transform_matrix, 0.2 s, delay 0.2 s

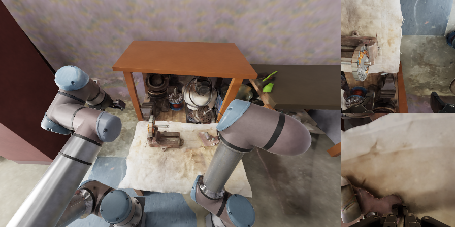R 488 -332 17, 3 21 -98, -14 -97 -21, 10. L 372 330 422, 49 2 -87, -3 100 1, 88. Camera -114 20 895, 70 3 -71, 4 -100 -1
right matrix: 0.990 -0.140 0.026 0.488 -0.143 -0.967 0.212 -0.332 -0.005 -0.214 -0.977 0.017; gripper: 0.010
left matrix: -0.871 -0.026 0.490 0.372 -0.018 1.000 0.021 0.330 -0.490 0.010 -0.872 0.422; gripper: 0.088

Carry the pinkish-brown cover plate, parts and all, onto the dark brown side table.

right matrix: 0.999 0.044 -0.014 0.508 0.046 -0.976 0.214 -0.322 -0.004 -0.214 -0.977 0.017
